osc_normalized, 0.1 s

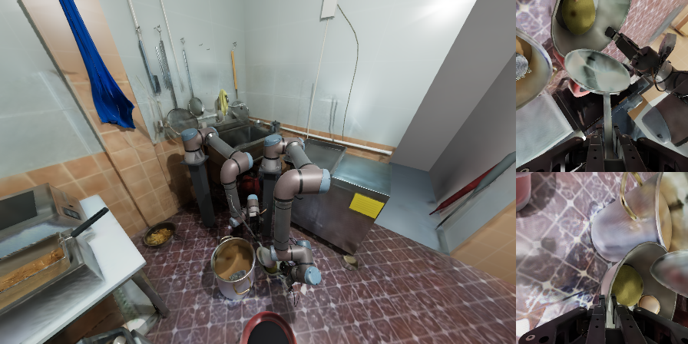R -491 -449 -457, 37 43 -83, 53 63 57, 10. L -428 -274 -264, -94 -26 -23, 7 -79 62, 17. Camera -993 -372 600, 83 14 -54, 17 -99 1

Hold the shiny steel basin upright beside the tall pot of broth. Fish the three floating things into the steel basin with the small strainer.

[0.000, 0.000, 0.000, 0.000, 0.000, 0.000, 1.00, 0.000, 0.000, 0.000, 0.000, 0.000, 0.000, 0.99]
